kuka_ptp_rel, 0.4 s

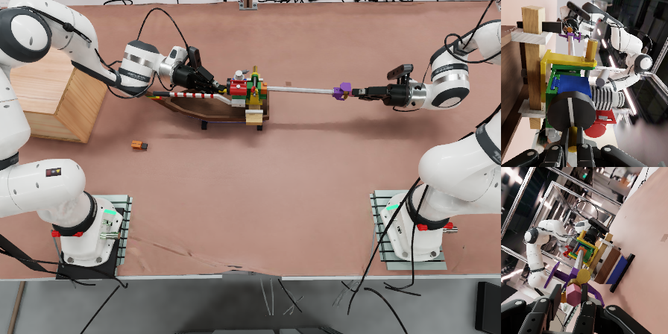R joints -24 29 6 -140 75 88 -104, 394 -360 152, 7 100 4, 41 1 -91, 27. L joints 13 50 -34 -111 -66 101 51, 404 97 170, -46 -89 8, 16 1 99, 13. Camera -225 8 1027, 37 -1 -93, -2 -100 0

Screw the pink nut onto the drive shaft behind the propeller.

R: PTP_REL {A1 0.05, A2 0.04, A3 -0.05, A4 0.04, A5 -0.05, A6 -0.02, A7 -0.02}
R: GRIP(27.1)
L: GRIP(0.0)
